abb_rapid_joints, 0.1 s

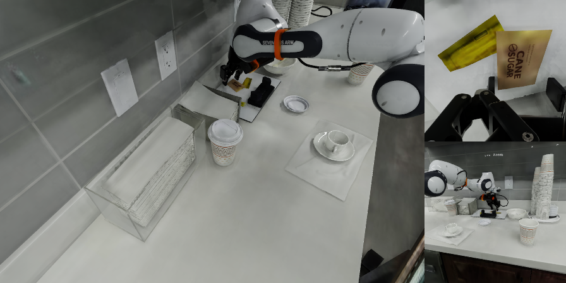R joints 0 72 0 -35 -1 123 2, 868 3 20, 25 -1 -97, 2 100 0, 61. Camera 271 601 576, 51 -43 -74, -64 -77 1
MoveAbsJ [0.2,71.9,0.4,-34.9,-0.9,122.8,2.4], vmax, fine, tool0;
g_MoveTo 61.3;

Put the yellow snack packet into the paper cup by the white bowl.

MoveAbsJ [0.4,56.7,0.1,-58.6,-1.2,133.6,2.8], vmax, fine, tool0;
g_MoveTo 61.7;
